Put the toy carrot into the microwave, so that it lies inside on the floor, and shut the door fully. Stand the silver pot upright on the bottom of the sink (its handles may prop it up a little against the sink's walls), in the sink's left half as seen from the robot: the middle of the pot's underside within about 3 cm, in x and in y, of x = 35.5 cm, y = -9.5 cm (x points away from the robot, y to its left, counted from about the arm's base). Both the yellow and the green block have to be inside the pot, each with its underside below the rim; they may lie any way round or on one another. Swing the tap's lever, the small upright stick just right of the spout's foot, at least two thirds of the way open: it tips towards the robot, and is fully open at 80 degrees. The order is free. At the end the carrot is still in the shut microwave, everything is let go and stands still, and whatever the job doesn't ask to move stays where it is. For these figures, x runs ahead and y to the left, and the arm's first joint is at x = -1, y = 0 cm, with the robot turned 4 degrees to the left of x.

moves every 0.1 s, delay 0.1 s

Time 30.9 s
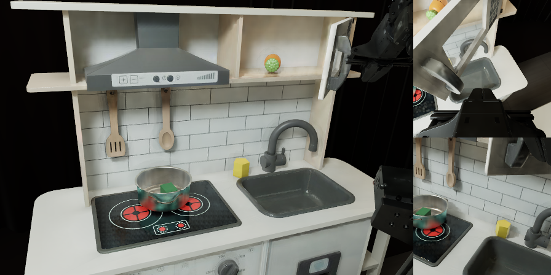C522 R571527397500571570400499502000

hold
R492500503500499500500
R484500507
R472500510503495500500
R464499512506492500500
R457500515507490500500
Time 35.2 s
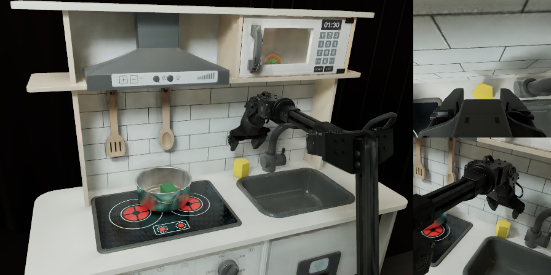C522 R529584450484584552404500471049

R502512502
R502504500
R502502499
R502501500
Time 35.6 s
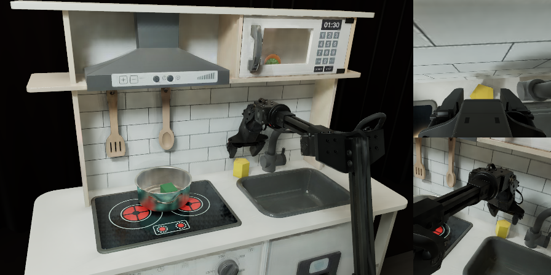C522 R529589451484586549404499471049

hold
hold
hold
R502500500
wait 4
R500507499
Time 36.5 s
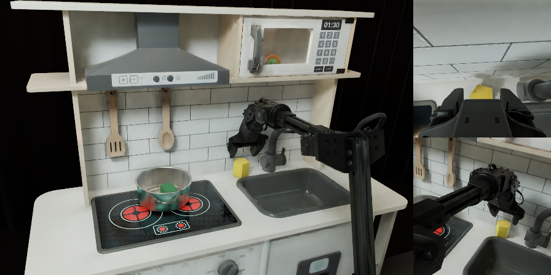C522 R529589451484585549404499471049

R500514499500499500500
R499519499
R499521498
R499519498
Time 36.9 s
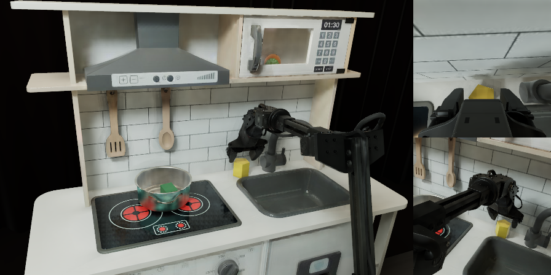C522 R529593452483585550405499470049

R500516498
R500509498499499500460
R500505498499499500460
R500503498499500500464
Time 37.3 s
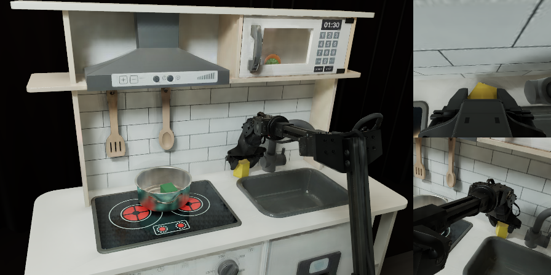C522 R528597451483585550405499469037

R500503498499500500464
R500503498499500500464
R498493497
R497484495
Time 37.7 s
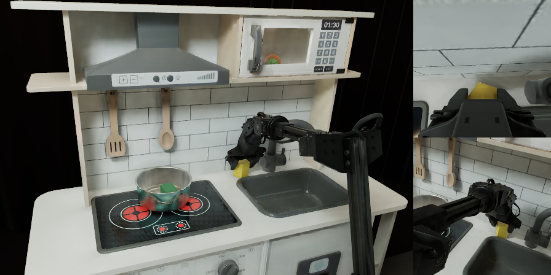C522 R528597451483585549405499469037

R488477487501499500490
R480474480502498501490
R468470470503496501490
R463472463503495500490
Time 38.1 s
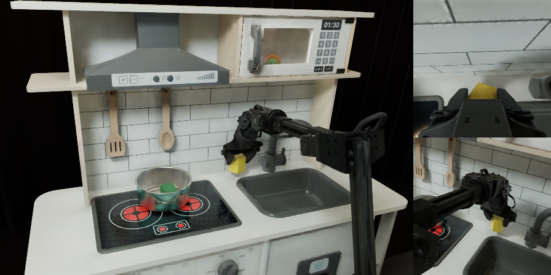C522 R522590446482585549405498468037

R459474460503494500490
R457476460503493500490
R454481461502493500490
R452486462502493500490
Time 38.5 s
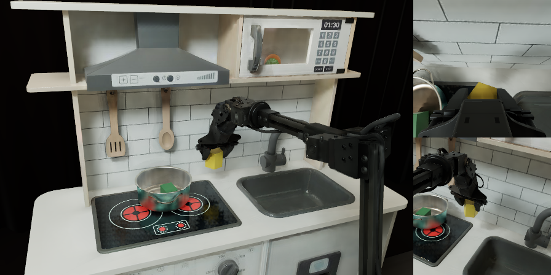C522 R508582434478584550408499462037

R449493469500493500490
R446499475499493499490
R453512486499495499490
R460532493497496497490
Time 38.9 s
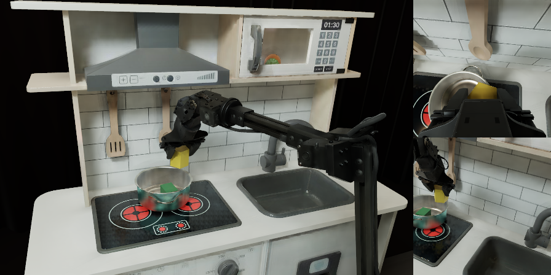C522 R489579423474583549411498454037

R476536498497497498490
R487535499
R495527499
R499523498
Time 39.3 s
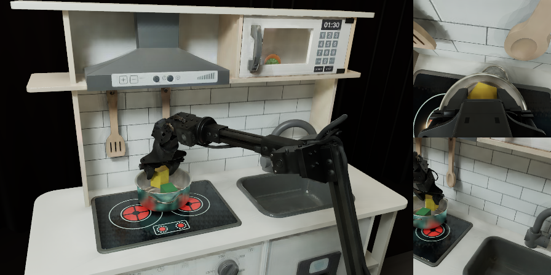C522 R480591423473585545412498452037

R500512499
R500505498
R500502498
R500502498
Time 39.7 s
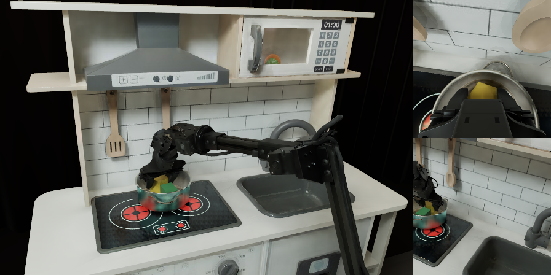C522 R480595423474586544413498452037

R500501498
R500501498
R500501498
R500501498
R500501498
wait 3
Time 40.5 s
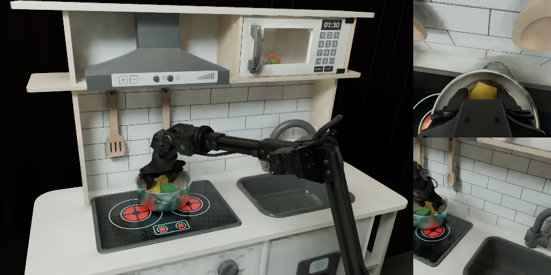C522 R480595423474585545412499452037

R500501499500500499514
R500501499500500499514
R500501499500500500511
hold
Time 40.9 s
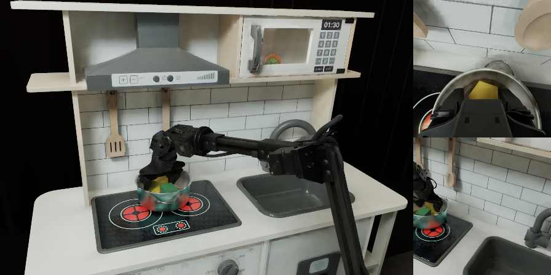C522 R480596422474586545412499452049

hold
R499498501
R499498501
R500489501
R500478501
